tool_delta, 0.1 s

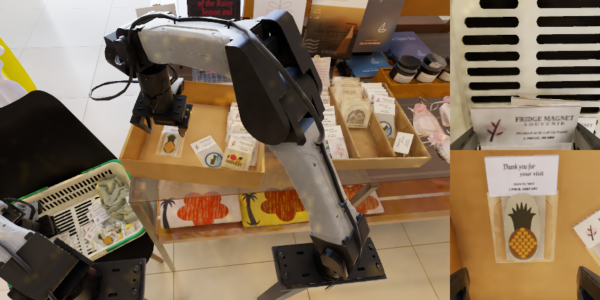R -116 501 396, 1 100 2, 99 0 -10, 76. L -540 908 263, -4 99 14, 86 -4 50, 61. Camera 572, 4 82 56, 100 -4 0

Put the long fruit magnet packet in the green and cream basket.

R500500500500500500501 L477515515495496500495
